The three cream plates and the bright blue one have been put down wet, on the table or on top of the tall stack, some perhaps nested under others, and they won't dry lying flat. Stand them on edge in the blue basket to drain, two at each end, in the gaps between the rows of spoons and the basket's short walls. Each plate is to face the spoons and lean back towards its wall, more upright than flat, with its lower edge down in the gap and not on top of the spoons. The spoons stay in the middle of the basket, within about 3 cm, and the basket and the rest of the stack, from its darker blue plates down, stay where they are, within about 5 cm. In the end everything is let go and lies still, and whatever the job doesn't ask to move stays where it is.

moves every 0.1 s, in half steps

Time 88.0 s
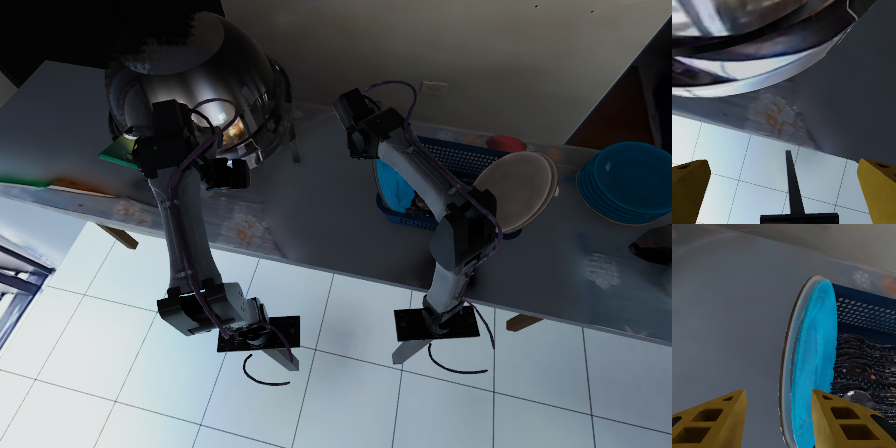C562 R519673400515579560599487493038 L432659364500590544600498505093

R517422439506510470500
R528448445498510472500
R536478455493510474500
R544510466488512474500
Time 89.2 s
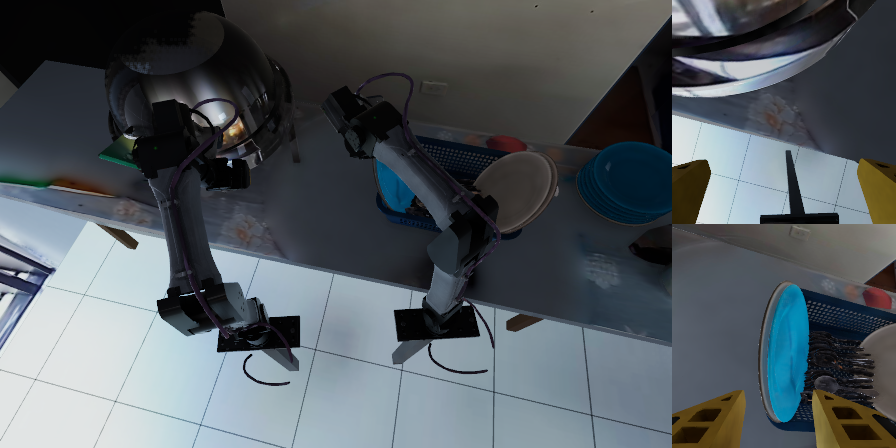C562 R521663393527574562596475488039 L432659364500590544600498505093

R500508496
R496504498
hold
hold
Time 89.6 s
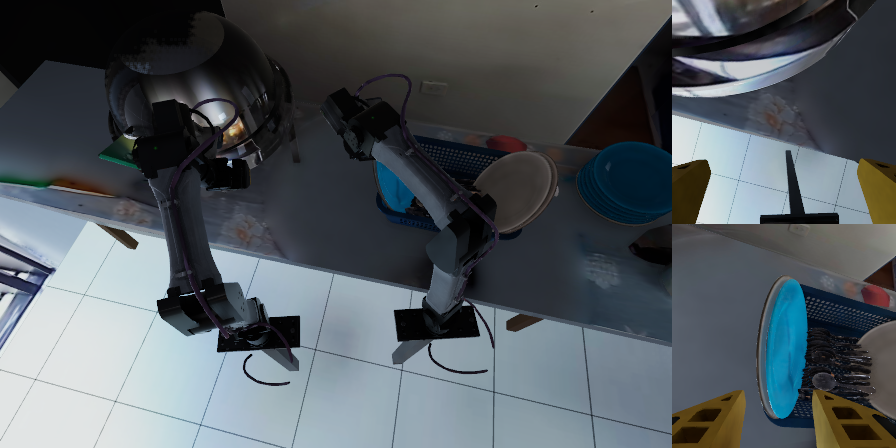C562 R522664392528575560596473489039 L432659364500590544600498505093

hold
hold
hold
hold
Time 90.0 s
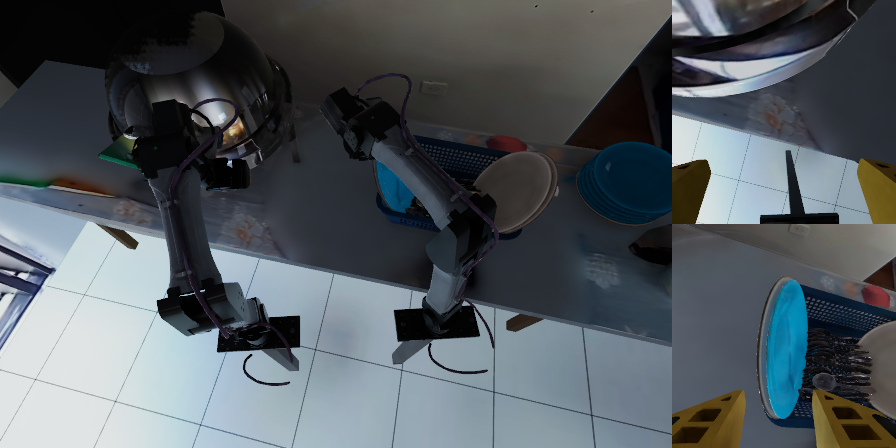C562 R522664392528574561596473488039 L432659364500590544600498505093

hold
hold
hold
hold
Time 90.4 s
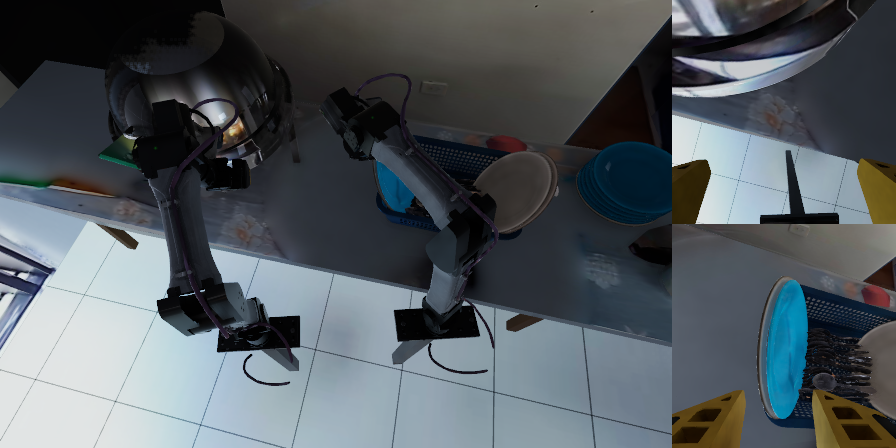C562 R522664393528574561596473488039 L432659364500590544600498505093

hold
hold
hold
hold
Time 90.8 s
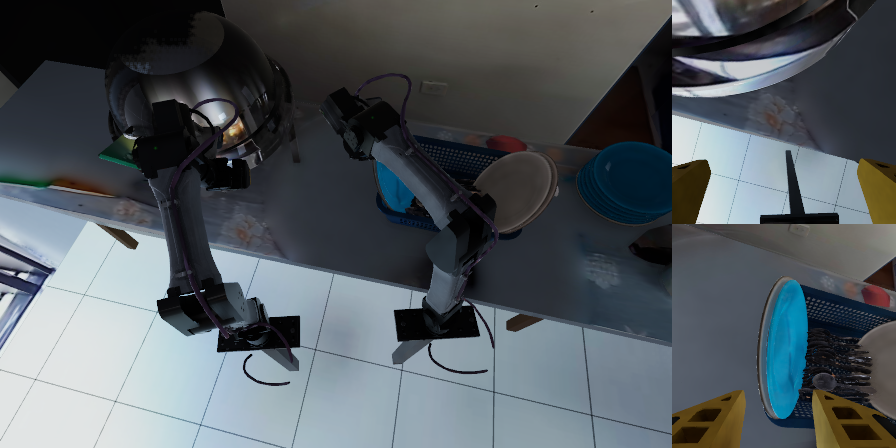C562 R522664393528574561596473488039 L432659364500590544600498505093

done
